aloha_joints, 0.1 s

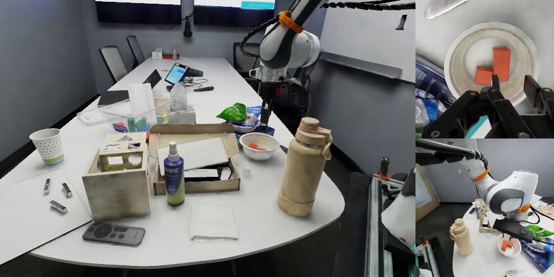R joints -21 9 0 -141 4 149 -42, 446 -172 129, -1 4 -100, -29 96 4, 36. Camera 189 562 449, 51 -74 -45, -82 -58 2
[-0.368, 0.150, -0.008, -2.457, 0.069, 2.599, -0.739, 0.41]

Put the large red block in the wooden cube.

[-0.369, 0.186, -0.006, -2.453, 0.074, 2.630, -0.747, 0.41]
